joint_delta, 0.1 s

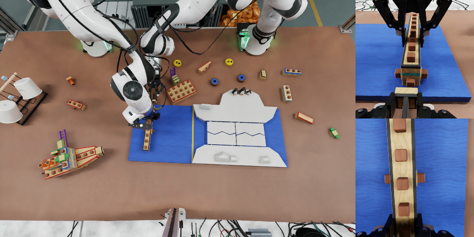R joints 30 34 7 -102 -3 134 42, 523 -140 60, -3 -1 -100, -6 -100 1, 32. L joints -70 53 -4 -88 87 123 -134, 390 -129 42, 87 -4 -49, -5 -100 0, 31. Camera 826 30 936, -33 -2 -94, 0 100 -2

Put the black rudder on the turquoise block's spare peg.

R502508493487497530514468 L502516504525501496508469
